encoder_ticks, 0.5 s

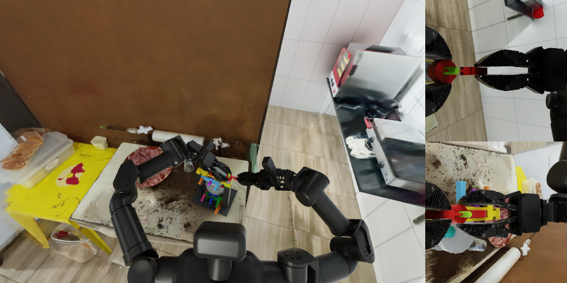R joints -46 -64 18 -129 -76 60 26, 431 -101 354, 33 80 -50, 92 -39 0, 12. L joints 77 145 78 -82 70 5 -66, 455 -42 331, -33 -80 -49, -92 39 -1, 32. Camera -121 26 1207, 68 1 -73, 4 -100 2
1520,1319,2250,584,1179,2732,2342,12,2920,3695,2937,1112,2844,2110,1293,32

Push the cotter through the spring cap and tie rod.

1503,1340,2263,589,1180,2746,2331,0,2922,3697,2931,1112,2840,2115,1292,0
